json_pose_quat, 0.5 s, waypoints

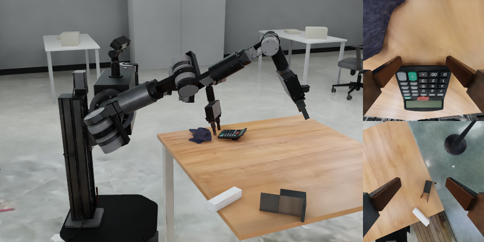R 819 -599 398, 47 -3 -88, -7 -100 0, 74. L 609 173 26, 19 -8 -98, 40 92 0, 74. Base. Head -14 36. Camera 338 -1922 851, 3 94 -34, 100 -3 0
{"right": {"position": [0.819, -0.599, 0.398], "rotation": [0.006, 0.970, -0.035, 0.242], "gripper": 0.074}, "left": {"position": [0.609, 0.173, 0.026], "rotation": [0.103, 0.203, 0.973, -0.021], "gripper": 0.074}, "base": [0.000, 0.000, 0.000], "head": [-0.244, 0.627]}

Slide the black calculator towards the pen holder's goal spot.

{"right": {"position": [0.819, -0.599, 0.399], "rotation": [0.006, 0.970, -0.035, 0.241]}, "left": {"position": [0.627, 0.166, 0.018], "rotation": [0.102, 0.204, 0.973, -0.021]}, "head": [-0.242, 0.626]}
